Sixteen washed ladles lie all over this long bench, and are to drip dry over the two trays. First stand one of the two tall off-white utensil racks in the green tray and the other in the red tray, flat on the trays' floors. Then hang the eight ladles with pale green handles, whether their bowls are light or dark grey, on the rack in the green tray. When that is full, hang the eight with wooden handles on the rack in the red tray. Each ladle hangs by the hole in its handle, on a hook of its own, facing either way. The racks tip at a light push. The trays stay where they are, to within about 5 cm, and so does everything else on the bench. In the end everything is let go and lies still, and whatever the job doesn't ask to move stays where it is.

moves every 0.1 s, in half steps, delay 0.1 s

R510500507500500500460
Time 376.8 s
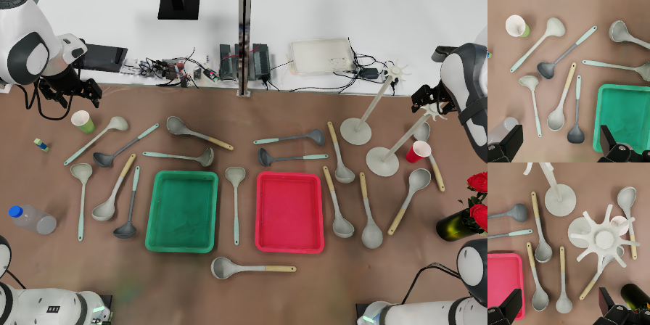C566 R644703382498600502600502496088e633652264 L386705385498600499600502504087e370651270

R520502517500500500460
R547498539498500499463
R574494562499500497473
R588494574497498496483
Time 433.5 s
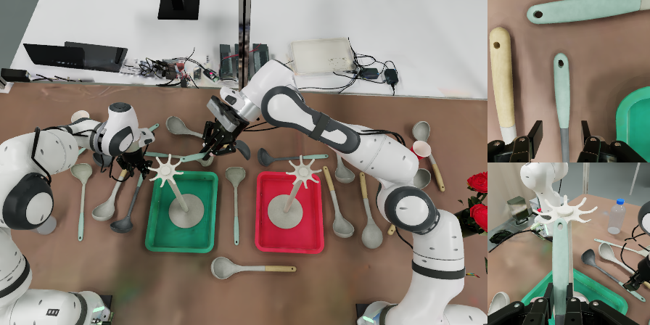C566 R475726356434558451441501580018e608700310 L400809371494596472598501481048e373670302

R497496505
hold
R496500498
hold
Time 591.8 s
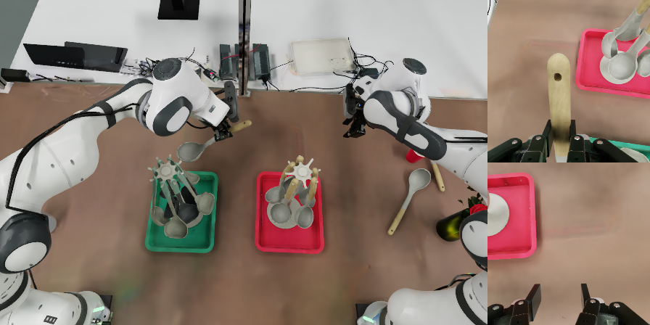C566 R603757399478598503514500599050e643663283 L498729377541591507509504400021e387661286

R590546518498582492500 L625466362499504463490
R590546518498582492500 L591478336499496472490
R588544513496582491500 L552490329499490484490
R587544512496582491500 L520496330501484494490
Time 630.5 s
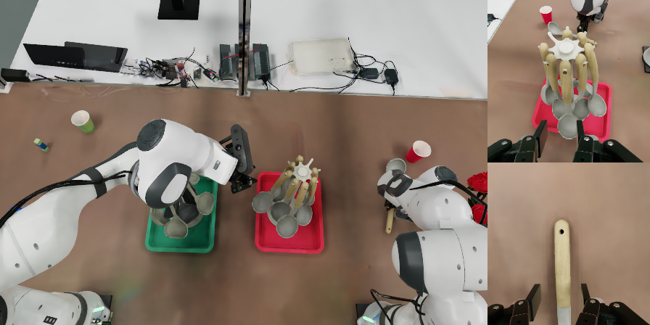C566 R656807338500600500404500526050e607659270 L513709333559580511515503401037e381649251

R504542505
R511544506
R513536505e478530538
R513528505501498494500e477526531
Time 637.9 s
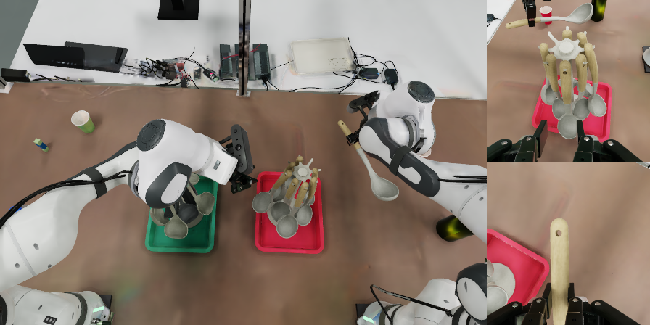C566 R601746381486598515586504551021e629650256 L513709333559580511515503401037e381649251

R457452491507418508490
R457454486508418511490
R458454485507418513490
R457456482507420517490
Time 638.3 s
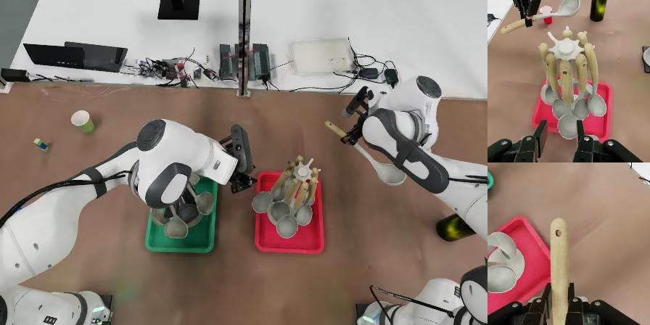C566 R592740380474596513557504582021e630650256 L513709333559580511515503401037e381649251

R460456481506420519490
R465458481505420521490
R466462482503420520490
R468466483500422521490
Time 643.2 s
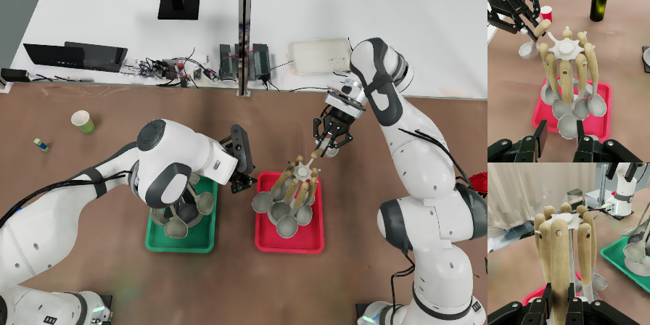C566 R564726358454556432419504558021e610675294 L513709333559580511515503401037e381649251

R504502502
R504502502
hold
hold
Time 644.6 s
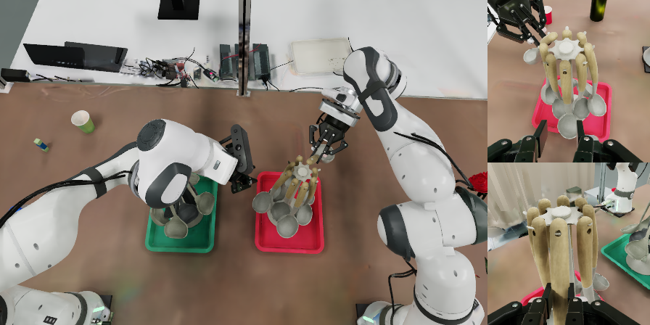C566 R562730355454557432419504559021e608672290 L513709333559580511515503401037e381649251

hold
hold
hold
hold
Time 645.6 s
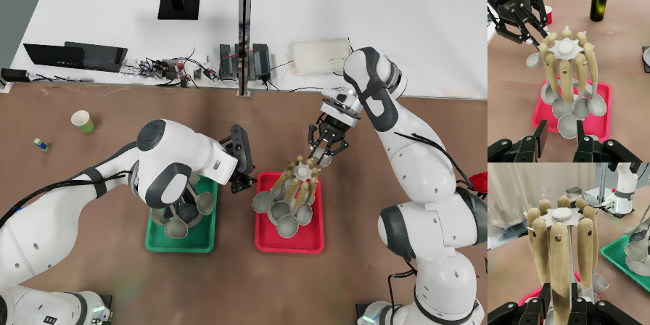C566 R562730355454557432419503558032e608672290 L513709333559580511515503401037e381649251

hold
hold
hold
hold
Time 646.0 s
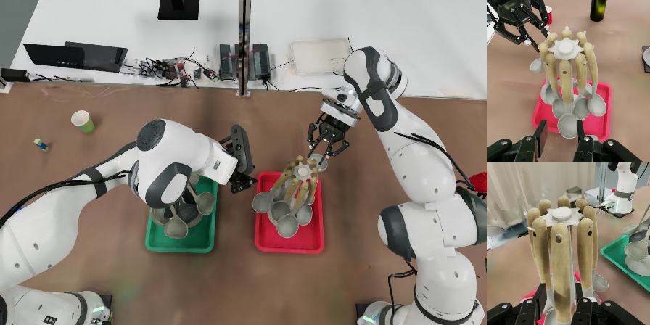C566 R562730355453557432419503558037e608672290 L513709333559580511515503401037e381649251

hold
hold
hold
hold
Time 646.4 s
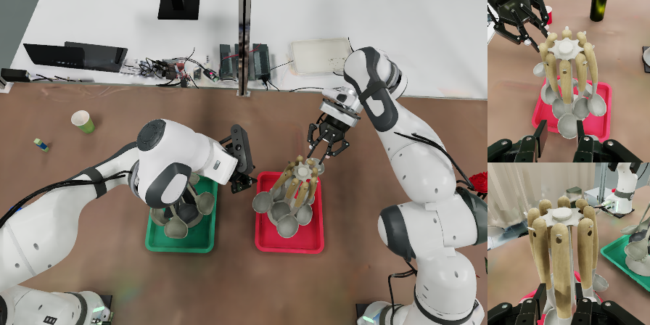C566 R562730355453557432419503558037e608672290 L513709333559580511515503401037e381649251

hold
R503494506
R507488513501502498500
R509470518508506493500
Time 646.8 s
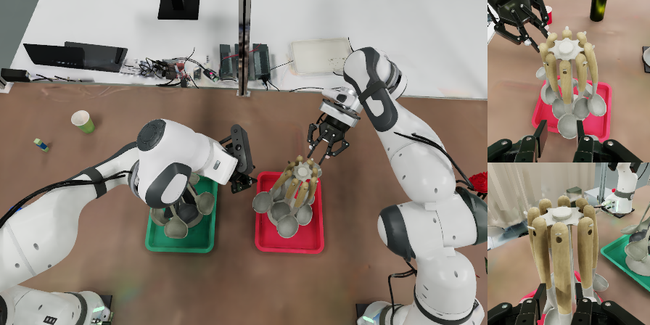C566 R562730355454557432419503558037e608671290 L513709333559580511515503401037e381649251

R508452520515510490500
R499420515528522476500
R489392503538532466500
R481370485545538458500
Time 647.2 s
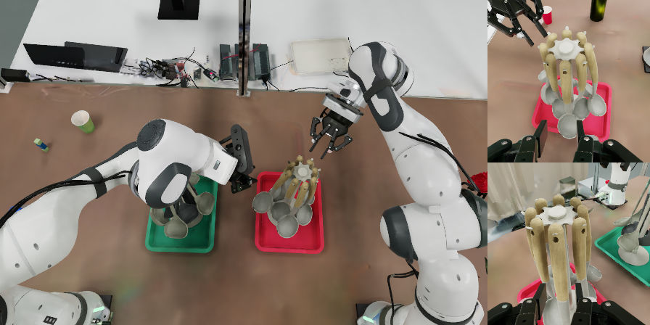C566 R563726359454566441423503563037e609669286 L513709333559580511515503401037e381649251

R476362469545542458500
R477374458539542460500
R482394457535542464500
R488422459526540468500
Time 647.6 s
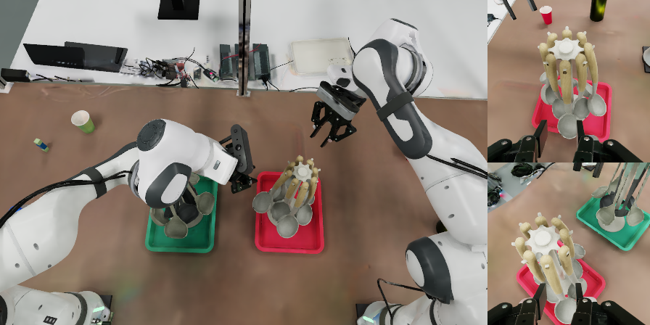C566 R560705359463587468436501577037e613657269 L513709333559580511515503401037e381649251

R491442466522538471500
R493464471514528478500
R494476477508522484500
R497488485505514491500
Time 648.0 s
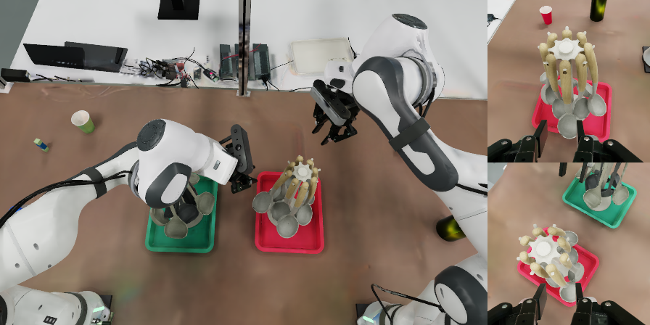C566 R558695356473595484449500586037e619652259 L513709333559580511515503401037e381649251

R500496491503510495500
R500500491502508496500
R500500491501506498500
R498498490501506498500
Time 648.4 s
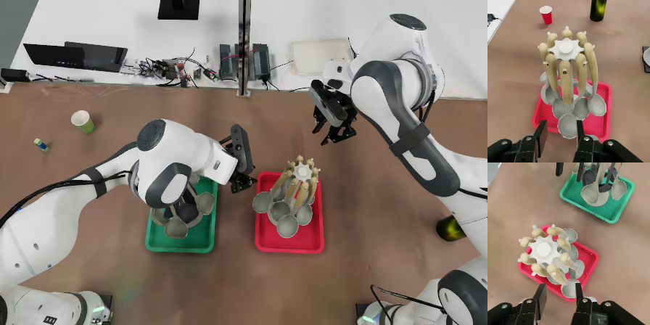C566 R558694355475596486451500587037e620651258 L513709333559580511515503401037e381649251

R498498490
R498498490
R498498490
R501498494
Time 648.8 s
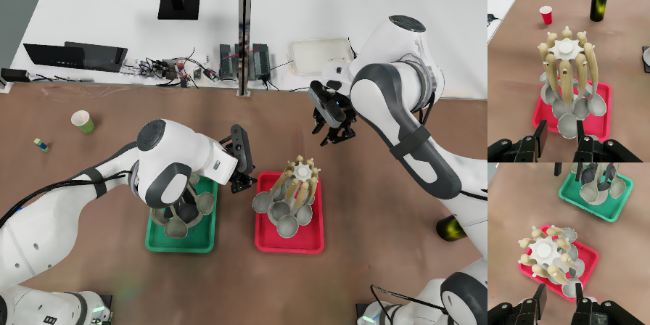C566 R558694354475596487453500588037e621651257 L513709333559580511515503401037e381649251

hold
hold
hold
R498502504
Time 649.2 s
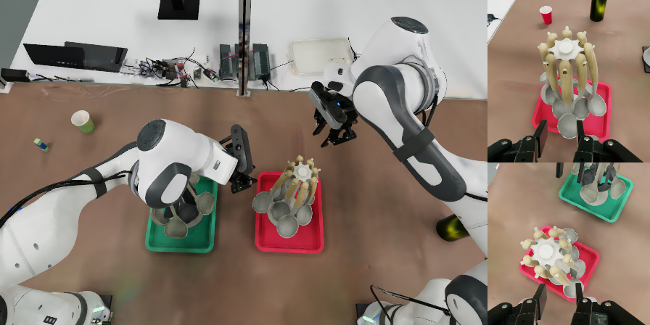C566 R558693353475596487454500589037e622651256 L513709333559580511515503401037e381649251

hold
hold
hold
hold
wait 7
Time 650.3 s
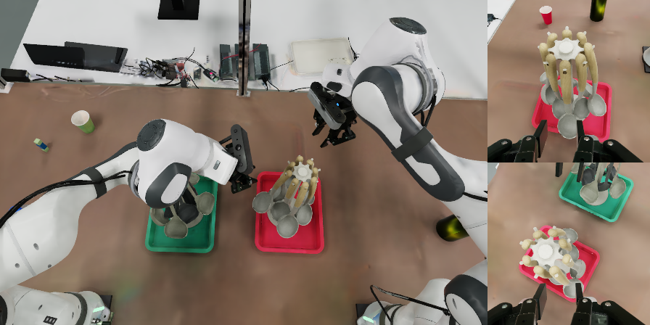C566 R558694354475596487454500589037e622651256 L513709333559580511515503401037e381649251

hold
hold
hold
hold
hold
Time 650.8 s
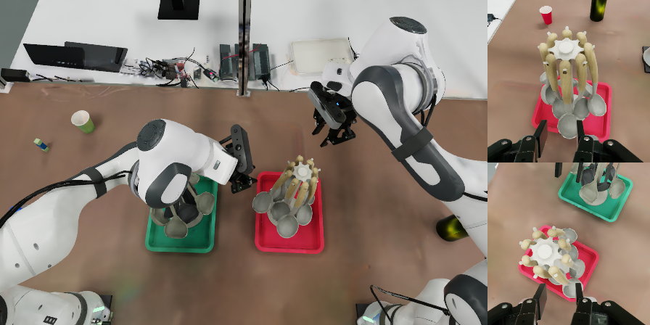C566 R558693354475596487454500589037e622651256 L513709333559580511515503401037e381649251

done
